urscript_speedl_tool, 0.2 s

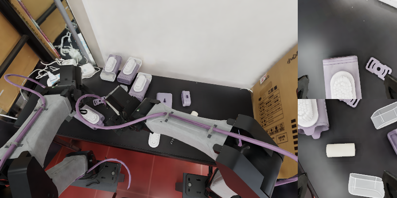R -107 599 237, -40 85 33, 63 0 77, 87. L -298 596 289, -36 87 33, 59 -6 80, 89. Camera 717, 0 89 46, 100 0 0

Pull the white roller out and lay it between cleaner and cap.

speedl(in_tool([-0.020, 0.033, -0.123, -0.02, -0.05, 0.05]), a=5) # right
rq_move(0) # right
speedl(in_tool([0.016, 0.000, -0.095, 0.05, -0.06, 0.12]), a=5) # left
rq_move(0) # left
